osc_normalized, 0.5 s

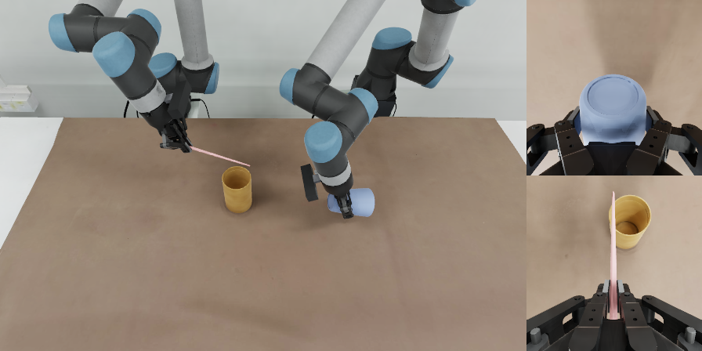R 488 -229 215, 0 32 -95, 100 -7 -2, 7. L 576 195 88, -4 37 -93, -100 -8 1, 65. Camera 1052 -37 870, -58 1 -81, 0 100 1

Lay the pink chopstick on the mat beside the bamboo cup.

[-0.066, 0.034, -0.150, 0.218, -0.014, 0.105, 1.00, -0.050, -0.172, -0.010, -0.410, -0.030, -0.002, 0.41]
